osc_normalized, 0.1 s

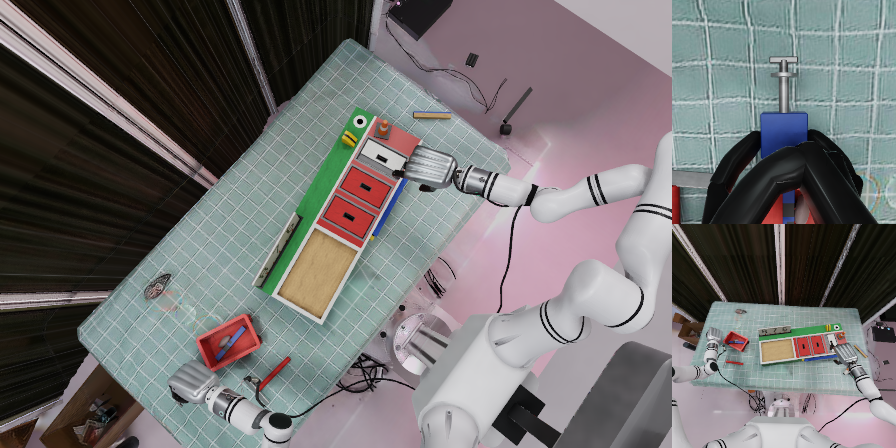R 373 -276 176, 6 38 -92, 94 29 18, 55, tips -26 86 130, -44 129 153, -31 77 82, -45 76 74, -65 69 67. L 479 453 73, 1 19 -98, 100 -2 1, 35, tips 21 93 121, 46 120 144, 39 79 96, 49 70 65, 58 73 48. Camera 351 26 1123, 10 -11 -99, -77 -63 -1

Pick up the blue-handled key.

[0.038, 0.070, 0.011, -0.044, 0.008, -0.021, -0.18, 0.000, 0.000, 0.000, 0.000, 0.000, 0.000, 0.000, 0.000, 0.000, 0.000, 0.000, 0.000, 0.000, 0.000, 0.000, 0.000, -0.062, 0.057, -0.043, -0.007, 0.009, 1.00, 0.000, 0.000, 0.000, 0.000, 0.000, 0.000, 0.000, 0.000, 0.000, 0.000, 0.000, 0.000, 0.000, 0.000, 0.000]
